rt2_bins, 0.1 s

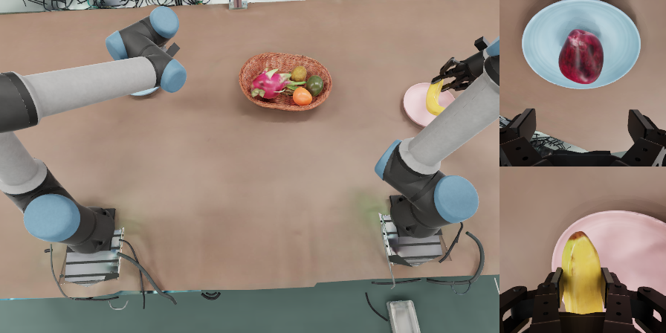R 451 -692 92, 9 46 -88, -50 -74 -44, 33. L 572 368 175, 34 55 -77, -84 54 1, 85. Camera -181 8 985, 36 0 -93, -4 -100 -1

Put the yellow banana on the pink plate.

0 128 126 127 128 129 128 225 128 128 128 128 128 128 0
